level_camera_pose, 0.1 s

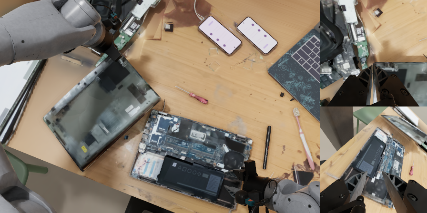R 184 911 22, -56 79 25, -10 -36 93, 35. L -146 908 405, 19 97 15, 66 -1 -75, 2. Camera 997, 0 97 25, 100 0 0
R546728255444579525490464593035 L463727351519597515566499425002

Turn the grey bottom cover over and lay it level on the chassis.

R546727256441576528486456589036 L472727349520597513558499419000
